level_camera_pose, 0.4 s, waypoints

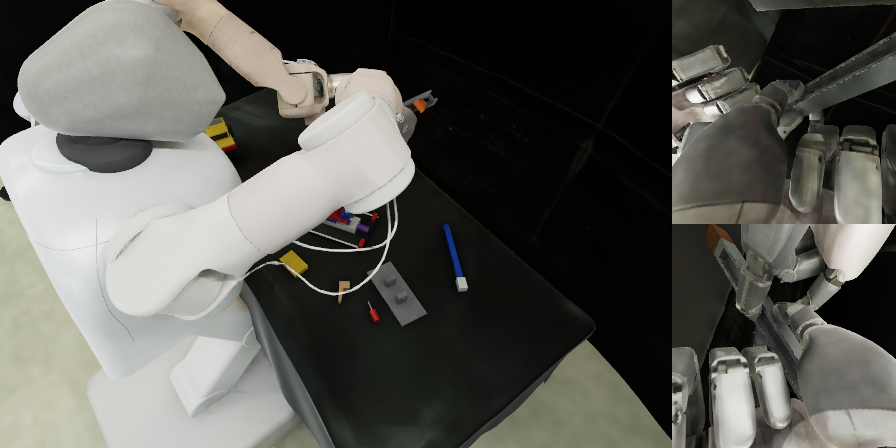R 111 665 822, -20 55 81, -64 -70 32, 20, tips -43 -82 197, -41 -110 196, -22 -78 97, -3 -80 91, 16 -85 80. L 106 677 825, 66 69 -29, 51 -12 85, 16, tips -41 84 193, -40 109 193, -25 78 97, -3 80 93, 15 86 83. Camera 950, -1 79 61, 100 1 0
R528666455480555581436430532020t500500500i500500500m500500500r500500500l500500500 L526669456566569471551488585016t500500500i500500500m500500500r500500500l500500500

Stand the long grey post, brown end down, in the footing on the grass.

R528666455480556581436430532005 L526669456566570471550488586006
